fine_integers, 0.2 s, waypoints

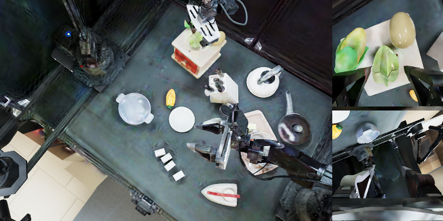R -60 -11 218, -31 90 -31, -90 -17 41, 61. L 254 174 147, 8 -5 -100, -47 -88 1, 59. Camera -189 9 875, 21 14 -97, 58 -82 0
-5978,-1069,21836,-14867,16646,14942,6060,25400,17433,14691,30143,-7546,1396,5943

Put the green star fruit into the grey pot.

-5973,-1068,21820,-14869,16651,14932,6060,25432,17430,14723,30155,-7516,1402,5653
